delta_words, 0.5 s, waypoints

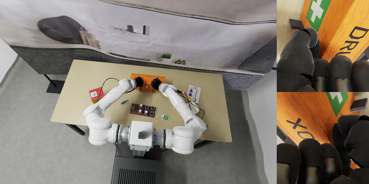R 168 1257 689, 0 100 0, 39 0 -92, 0, tips -23 -159 178, -12 -155 173, -25 -129 97, -21 -133 86, 2 -125 79. L 20 1258 704, 0 100 -1, 59 1 80, 0, tips -13 146 193, -7 144 183, -20 121 109, -9 124 99, -1 122 84. Camera 1372, 1 89 46, 100 -1 0

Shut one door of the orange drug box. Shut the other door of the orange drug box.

R left 3 up 20 near 21 tipaway 0t499499500i500499501m500500500l500500500 L right 3 up 22 near 19 tipaway 0t503498500i501498498r500500500
